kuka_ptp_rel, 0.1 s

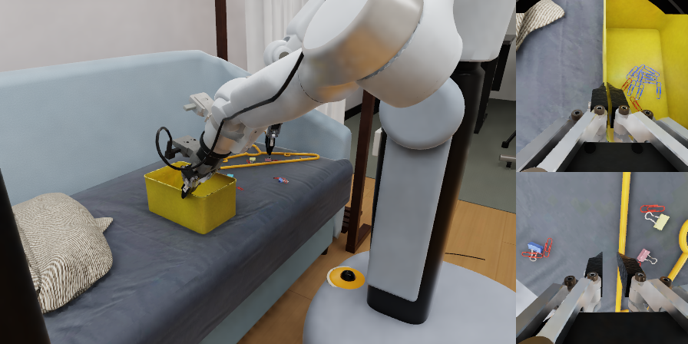R joints 16 67 -100 72 96 -38 3, 482 -119 56, 5 8 -100, 77 -64 -1, 17. L joints 68 -44 -2 -99 -60 27 -27, 430 307 88, 59 -1 -81, -2 -100 0, 3. Camera -156 846 484, 53 -75 -40, -82 -58 0

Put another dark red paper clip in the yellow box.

R: PTP_REL {A1 -0.05, A2 0.01, A3 -0.99, A4 -1.78, A5 -0.86, A6 -0.47, A7 -2.18}
R: GRIP(17.7)
L: GRIP(0.0)
